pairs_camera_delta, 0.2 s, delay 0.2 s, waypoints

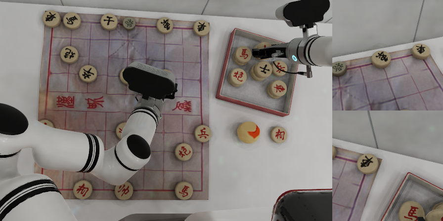R 257 -156 850, -21 -19 96, 96 -24 16, 45. L -12 -79 833, 12 -45 89, 94 34 4, 45. Camera 870, 11 -17 -98

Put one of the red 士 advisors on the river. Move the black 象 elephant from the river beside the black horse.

R: position x=-25 y=+19 z=-6 rotation rx=-0.4 ry=+0.2 rz=-0.3 grip=-7 | L: position x=-39 y=-32 z=-9 rotation rx=+1.0 ry=-1.9 rz=-8.3 grip=-7
